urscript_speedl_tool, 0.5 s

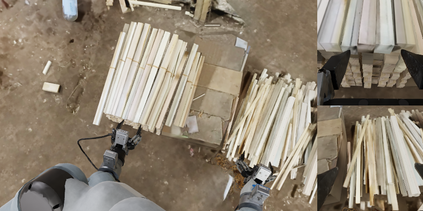R 380 1089 118, 35 55 76, 91 0 -42, 101. L -106 1086 247, 26 49 83, 96 -4 -28, 70. Camera 1330, 0 96 28, 100 0 0

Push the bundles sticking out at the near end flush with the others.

speedl(in_tool([0.000, 0.000, 0.000, 0.00, 0.00, 0.00]), a=5) # right
rq_move(0) # right
speedl(in_tool([-0.002, 0.001, 0.000, 0.00, 0.00, 0.00]), a=5) # left
rq_move(79) # left
